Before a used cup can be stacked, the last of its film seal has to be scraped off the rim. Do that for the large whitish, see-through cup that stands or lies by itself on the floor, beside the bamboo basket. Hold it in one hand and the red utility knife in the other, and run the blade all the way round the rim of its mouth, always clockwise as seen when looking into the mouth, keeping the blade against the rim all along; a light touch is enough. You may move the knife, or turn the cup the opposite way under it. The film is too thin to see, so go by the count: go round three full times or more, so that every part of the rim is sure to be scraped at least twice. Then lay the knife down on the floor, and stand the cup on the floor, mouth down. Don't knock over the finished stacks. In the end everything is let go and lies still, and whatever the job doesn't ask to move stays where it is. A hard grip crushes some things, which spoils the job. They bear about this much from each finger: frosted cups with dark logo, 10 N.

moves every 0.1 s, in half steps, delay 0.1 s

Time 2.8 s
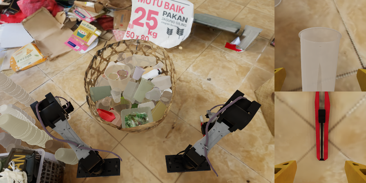C557 R603753337498600504600502504063 L364749377460569560583501555094

R504506499 L490494510
R503504498 L493500505
hold
hold
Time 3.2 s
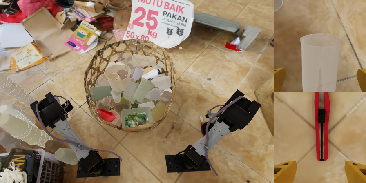C557 R603754337498600504600502504063 L362748378459568561583501556094

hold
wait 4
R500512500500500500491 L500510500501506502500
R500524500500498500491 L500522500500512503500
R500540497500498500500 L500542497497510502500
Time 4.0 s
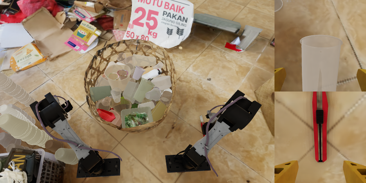C557 R603755337499600504600501503056 L362748379459567562583499555094

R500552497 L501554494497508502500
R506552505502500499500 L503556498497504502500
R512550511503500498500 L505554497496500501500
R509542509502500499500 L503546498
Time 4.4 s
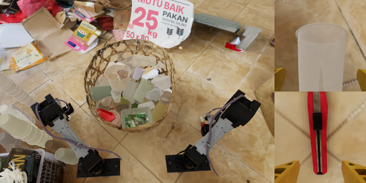C557 R604764338500600505600500503054 L361757378460567563584499554094

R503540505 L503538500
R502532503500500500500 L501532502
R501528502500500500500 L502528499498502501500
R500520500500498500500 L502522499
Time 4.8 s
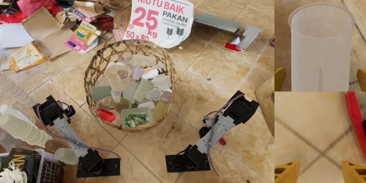C557 R603770337499600504600501503054 L361763378461567563584499554094

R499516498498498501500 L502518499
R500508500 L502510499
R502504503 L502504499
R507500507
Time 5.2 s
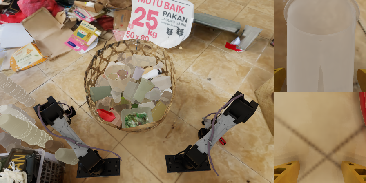C557 R602774335498600503600502503054 L361766378461567563584499554094

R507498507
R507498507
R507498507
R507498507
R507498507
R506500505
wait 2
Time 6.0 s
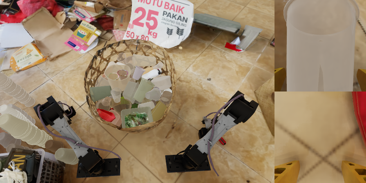C557 R603774336499600504600501504054 L361766378461567563585500553094

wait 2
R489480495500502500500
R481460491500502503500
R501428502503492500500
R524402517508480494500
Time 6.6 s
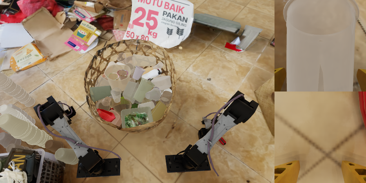C557 R601772335496600502600504504054 L361766378461567563585500553094

R549416524513468494508
R558440520511458495508
R560468512509456499500
R554478511508454501500
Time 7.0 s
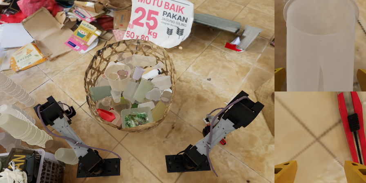C557 R607761335496600502598503517061 L361766378461567563585500553094

R555492513510454500500
R552506512508456501500
R542526507507460503500
R539536507507466503500
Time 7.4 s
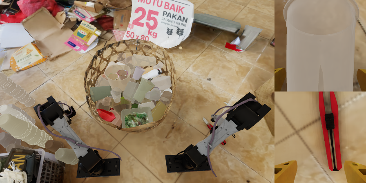C557 R618761336497600503593501537061 L361766378461567563585500553094

R529544507504476502500
R521548505504484502500
R510544508504492499500
R505538507503500500500
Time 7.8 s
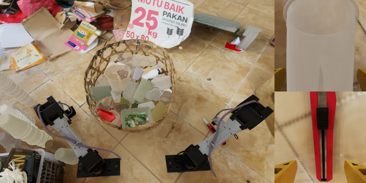C557 R622767336495600503588503547061 L361766378461567563585500553094

R501528504
R503522505502500499500
R505512504
R505506504
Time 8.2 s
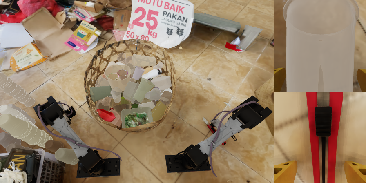C557 R622773336495600502588503548061 L361766378461567563585500553094

R505502504
R503502505
R505502504
R505502504
R505502504
R503502505
R503498505502500499495 L500500500500500500495
R505494504503500498495 L500500500500500500495
R503494505503500498495 L500500500500500500495
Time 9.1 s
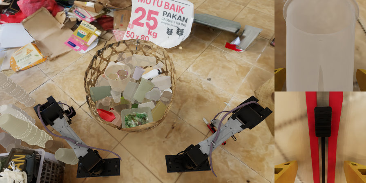C557 R622774336495600502588503548058 L362766378461567563585500553091

R503494505502500499495 L500500500500500500495
R503496505502502499495 L500500500500500500495
R505496504503502498495 L500500500500500500495
R505496504503500498495 L500500500500500500495
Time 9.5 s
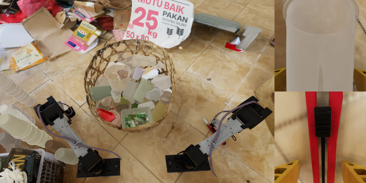C557 R622774336495600502588503548051 L362766378461567563585500553084

R503496505502500499495 L500500500500500500495
R502496503502500499495 L500500500500500500495
R502496503502502499495 L500500500500500500495
R502496503502500499495
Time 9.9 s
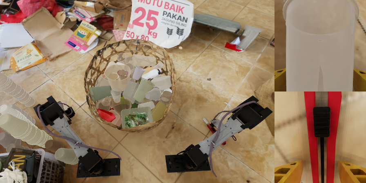C557 R622774336495600503588503548044 L362766378461567563585500553077

R502496503502500499495
R501496502502500499495
R501496502502500499495
R501496502500500500495
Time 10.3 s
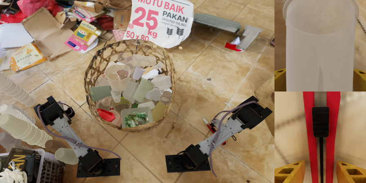C557 R623774336496600503588502548037 L362766378461567563585500553077

R498496501500500500495
R500496500500500500495
R500496500500500500495
R498496501500500500495
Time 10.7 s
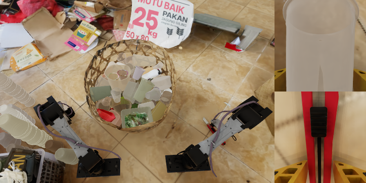C557 R623774336496600503588502548030 L362766378461567563585500553077

R498496501
R501496502
R501496502
R501496502502500499507
hold
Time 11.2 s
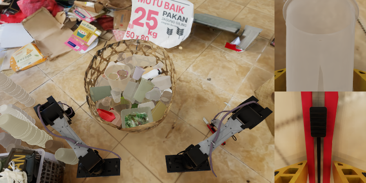C557 R623773336496600503588502548030 L362766378461567563585500553077

hold
R496502498
R496502498
R496502498
R496502498
R496502498
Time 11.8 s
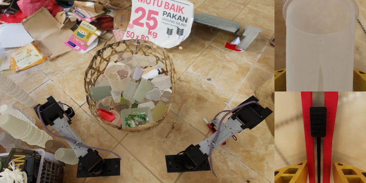C557 R623773336496600503588502548030 L362766378461567563585500553077

hold
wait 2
R490476492497502502500 L509478496499500498495
R481450484493502505500 L516456491498500497507
R479414498505498504500 L525414494498502494500
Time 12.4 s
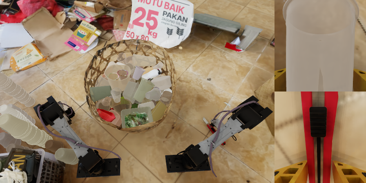C557 R622773336496600503588502548030 L362766378461567563585500553077

R488392518517494500500 L526374506504504495500
R485384542535486498500 L525336522509506499500
R479384557545480495500 L527318528514508500500
R465396561551476496500 L542324525514510500500
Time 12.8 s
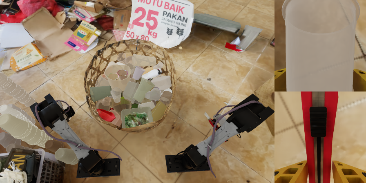C557 R620753338496599512586497550030 L368752373466573559585497553077

R456404563552474498500 L555334520513512498500
R452412563555472498500 L566342515510514498500
R455412568555472495500 L568342513512514496500
R454414567557472494500 L567330519516516501500
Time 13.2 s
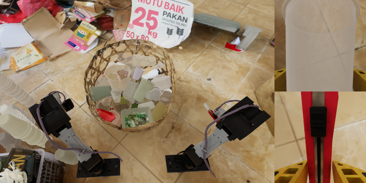C557 R615737345498593537580479556030 L376729373472573562588493547077

R449416567558472496500 L568320523518518505500
R445418565558474499500 L579328518516520506500
R443418565556474500500 L584334515516524506500
R440418561556472500500 L590336513517526507500
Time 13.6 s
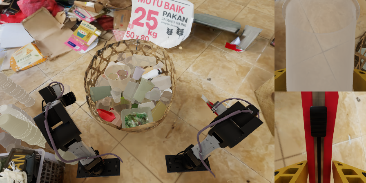C557 R610723354499578563572457555030 L388708373480573565591490539077

R439420560554472501500 L595340509517526507500
R437422556553470502500 L604346505516530509500
R435422553549468504500 L609352502514532510500
R434424549548468506500 L615364500513536508500
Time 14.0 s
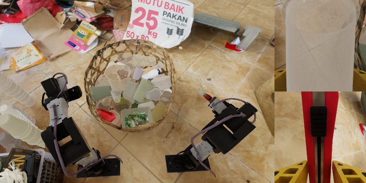C557 R604710364494556582560436548030 L404690371490572568596488527077

R434426546546466507500 L620372497511538509500
R432438543540464509500 L626382492510540508500
R432448538535464512500 L630388490509542506500
R438436541536462506500 L632402490506544505500
